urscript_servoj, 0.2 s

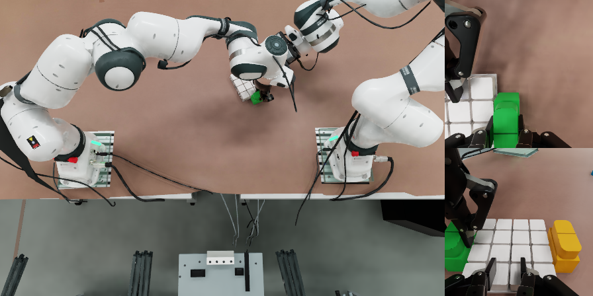R joints -37 45 57 -144 45 154 -145, 301 -195 39, -35 75 -56, 91 42 0, 35. L joints -55 57 -25 -73 25 123 -20, 210 -187 42, 0 0 -100, -91 -41 0, 31. Camera -289 -20 1163, 24 -1 -97, -2 -100 0
servoj([-0.6513, 0.7806, 0.9896, -2.5187, 0.7822, 2.6840, -2.5319]) # right
rq_move(156) # right
servoj([-0.9677, 0.9872, -0.4396, -1.2735, 0.4404, 2.1547, -0.3474]) # left
rq_move(165) # left

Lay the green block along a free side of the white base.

servoj([-0.6438, 0.7810, 0.9820, -2.5195, 0.7801, 2.6944, -2.5317]) # right
servoj([-0.9675, 0.9872, -0.4397, -1.2737, 0.4404, 2.1553, -0.3463]) # left
rq_move(240) # left
